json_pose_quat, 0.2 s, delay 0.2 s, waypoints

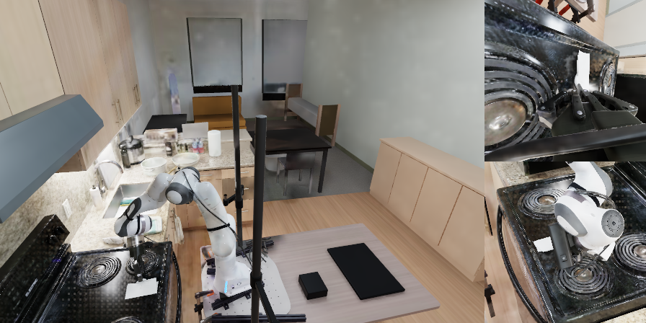R 441 -46 21, -11 67 -73, 4 74 67, 8. Camera 115 1016 1147, -18 -89 -42, -98 20 0
{"arm": {"position": [0.441, -0.046, 0.021], "rotation": [0.061, 0.000, -0.931, -0.359], "gripper": 0.008}}

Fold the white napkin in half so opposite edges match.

{"arm": {"position": [0.448, -0.040, 0.033], "rotation": [0.045, 0.011, -0.923, -0.383], "gripper": 0.000}}
